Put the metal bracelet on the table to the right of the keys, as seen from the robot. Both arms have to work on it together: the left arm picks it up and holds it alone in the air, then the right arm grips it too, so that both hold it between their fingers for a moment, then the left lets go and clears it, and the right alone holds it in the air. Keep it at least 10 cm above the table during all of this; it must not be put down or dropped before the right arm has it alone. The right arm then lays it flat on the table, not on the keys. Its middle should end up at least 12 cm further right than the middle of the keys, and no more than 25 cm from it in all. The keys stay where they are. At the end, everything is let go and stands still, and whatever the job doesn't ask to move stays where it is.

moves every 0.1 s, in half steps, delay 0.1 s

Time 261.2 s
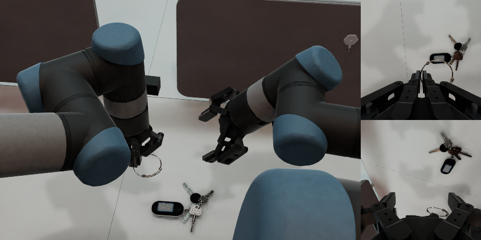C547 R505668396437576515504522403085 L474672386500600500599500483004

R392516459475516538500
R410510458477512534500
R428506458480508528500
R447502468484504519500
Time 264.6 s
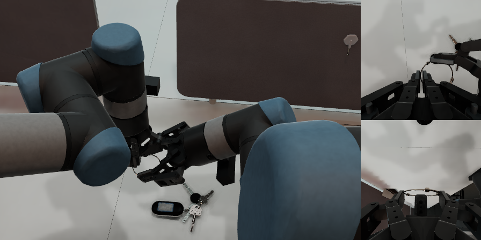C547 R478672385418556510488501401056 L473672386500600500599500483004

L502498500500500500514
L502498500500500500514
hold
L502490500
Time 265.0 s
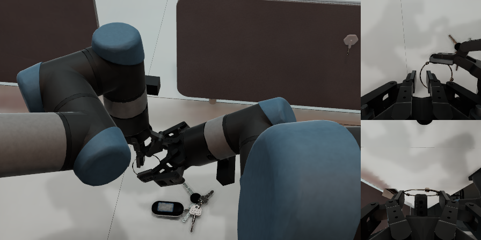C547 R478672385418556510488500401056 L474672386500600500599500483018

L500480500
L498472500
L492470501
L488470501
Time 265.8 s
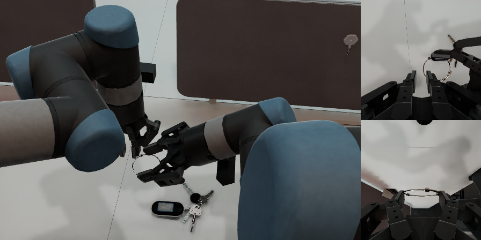C547 R478672385418556510488500401056 L472664386500600500599500483018

L476472504
L484482501
L490492501
hold
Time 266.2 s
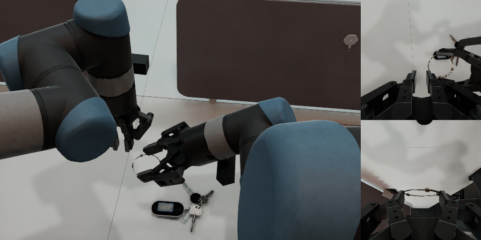C547 R478672385418556510488500401056 L469660386500600500599500483018

L496498500
hold
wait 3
R506504503
R527518514500502496490
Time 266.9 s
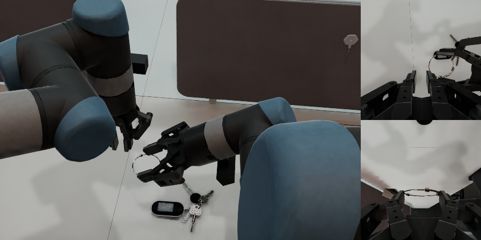C547 R478672385418556510489501401056 L469659386500600500599500483018

R558538525499504494490
R591558532501504490490
R617570530501504488490
R632580521499504486490
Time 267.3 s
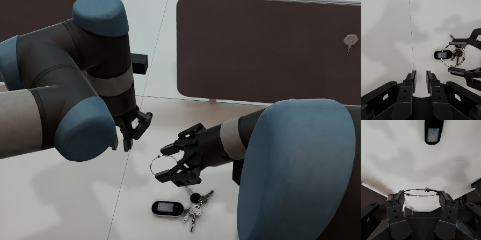C547 R490679390420559512487502401056 L469659386500600500599500483018

R641584508497502488490
R642582494495500492490
R637574480
R626566467496498500490
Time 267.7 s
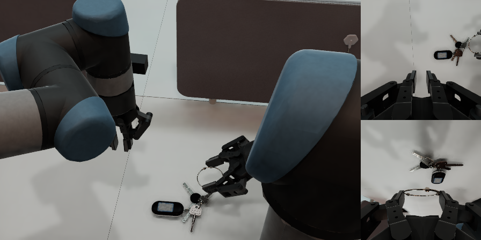C547 R518695390425565511486501401056 L468659386500600500599500483018

R609554456
R588544454498496504490
R569532458501496506490
R549522466501496508490
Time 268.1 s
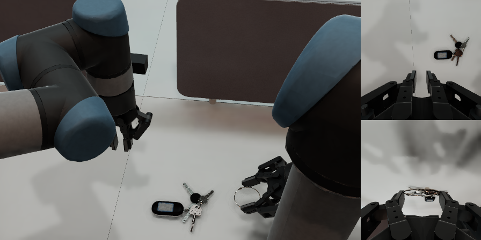C547 R534702384424564510487500401056 L468659386500600500599500483018

R528512475
R511506487
R502504496
hold
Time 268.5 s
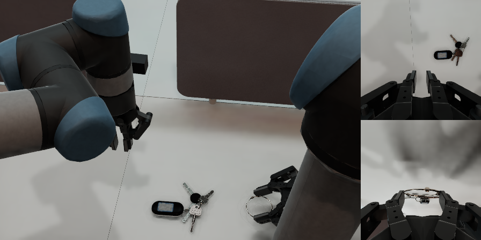C547 R539704380422562509489501401056 L468659386500600500599500483018

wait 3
R500512500
R500524500
R500528498
R500524498
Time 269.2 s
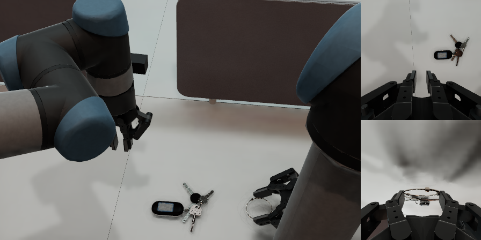C547 R539707380422562509489500401056 L468659386500600500599500483018

R500516498
R498512500
R498506500500500500529
R498504500500500500529
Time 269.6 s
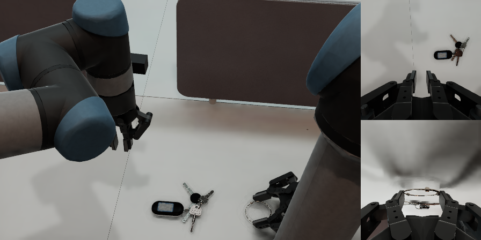C547 R539710380422562509489500401056 L468659386500600500599500483018

R500502498500500500529
R498502498500500500521
R500494498500500500509
R502484498
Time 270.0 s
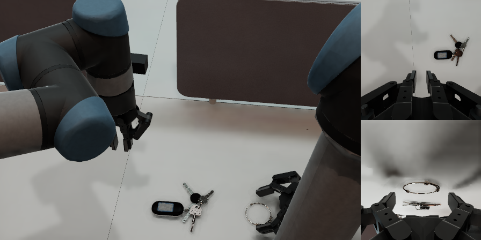C547 R539710380422562509489500401085 L468659386500600500599500483018

R508476497
R512472499
R516470501
R518470500
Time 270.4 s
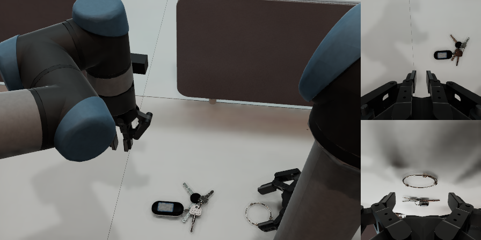C547 R540705380422561509489500401085 L468659386500600500599500483018

R522472500
R522472500
R516482501
R508490501
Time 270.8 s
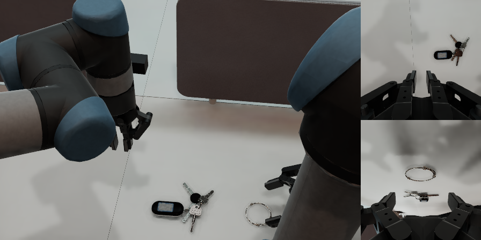C547 R543701379422562509489500401085 L468659386500600500599500483018

hold
hold
hold
hold
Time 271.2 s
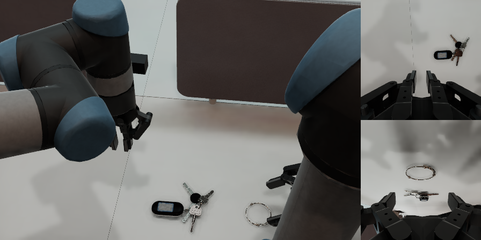C547 R543701379422562509489500401085 L468659386500600500599500483018

hold
hold
hold
hold
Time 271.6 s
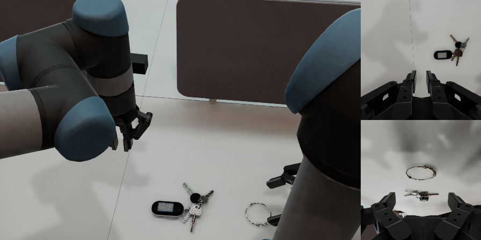C547 R544701380422562509489500401085 L468659386500600500599500483018

hold
hold
hold
hold
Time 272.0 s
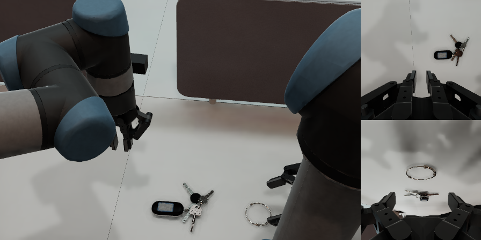C547 R544700380422562509489500401085 L468659386500600500599500483018

done
